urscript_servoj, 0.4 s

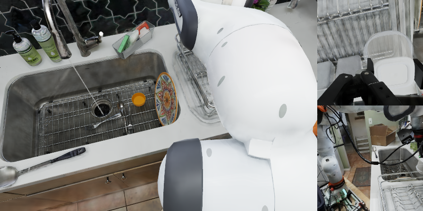R joints -13 4 -52 -104 8 118 -13, 296 -552 219, 14 -14 -98, 82 58 3, 53. Camera 136 -2 748, 25 -40 -88, -86 -51 -2
servoj([-0.2225, 0.0643, -0.9065, -1.8144, 0.1401, 2.0514, -0.2272])
rq_move(101)

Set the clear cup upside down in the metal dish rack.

servoj([-0.6350, 0.4668, -0.8668, -1.3759, 0.4835, 1.8204, -0.7453])
rq_move(216)
